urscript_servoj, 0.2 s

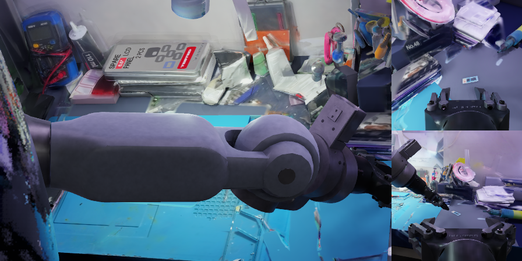R joints -105 71 31 128 13 -15 -1, 424 -217 115, 95 16 -27, 17 -99 1, 102. L joints -9 -71 76 -80 -98 23 -27, 608 -128 42, 54 -44 -72, -67 -74 -5, 53. Camera -114 -196 852, 67 33 -66, 24 -94 -23
servoj([-1.8266, 1.2451, 0.5416, 2.2275, 0.2352, -0.2538, -0.0203]) # right
rq_move(0) # right
servoj([-0.1498, -1.2455, 1.3189, -1.3985, -1.7083, 0.3973, -0.4679]) # left
rq_move(122) # left

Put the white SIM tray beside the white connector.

servoj([-0.1463, -1.2680, 1.3296, -1.3992, -1.7517, 0.3571, -0.5001]) # left
rq_move(121) # left
